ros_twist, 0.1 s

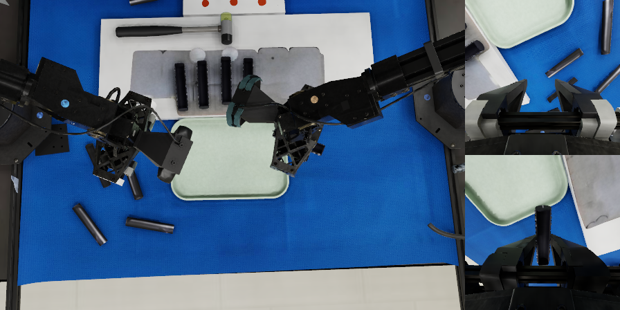R -86 -117 89, 2 -9 -100, 90 -43 6, 19. L -91 183 101, 0 -2 -100, -92 39 -1, 42. Camera -268 10 925, 19 -1 -98, -4 -100 0

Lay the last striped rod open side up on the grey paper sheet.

right_twist: {linear: {x: 0.072, y: 0.031, z: -0.001}, angular: {x: -0.07, y: -0.05, z: -0.68}}
right_gripper: {position: 0.006}
left_twist: {linear: {x: -0.006, y: 0.092, z: -0.019}, angular: {x: 0.00, y: 0.01, z: -0.73}}
left_gripper: {position: 0.042}
